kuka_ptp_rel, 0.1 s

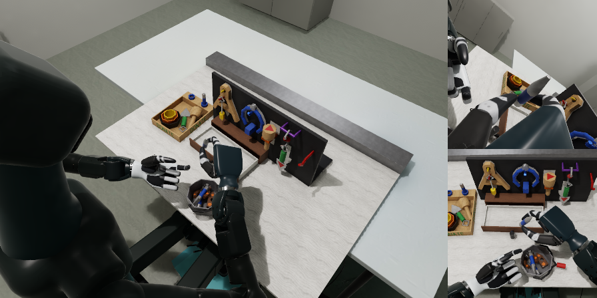R joints -37 -28 36 -21 -15 16 4, 429 24 235, 19 96 -20, 77 -2 63, 15, tips -7 75 198, 0 110 196, -12 80 139, -35 88 135, -57 99 133. L joints -21 40 -50 -29 -86 -7 19, 350 42 195, 24 -61 76, 61 -52 -61, 40, tips -17 76 182, -7 168 173, 5 111 123, 28 117 119, 51 127 115. Camera 28 -422 942, 47 43 -77, 67 -74 0

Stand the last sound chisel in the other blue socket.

R: PTP_REL {A1 2.16, A2 0.42, A3 -3.22, A4 -1.43, A5 2.81, A6 -0.63, A7 1.18}
R: GRIP(0.0)
L: PTP_REL {A1 -0.41, A2 -1.92, A3 0.70, A4 -0.34, A5 -0.57, A6 0.55, A7 1.36}
L: GRIP(38.9)
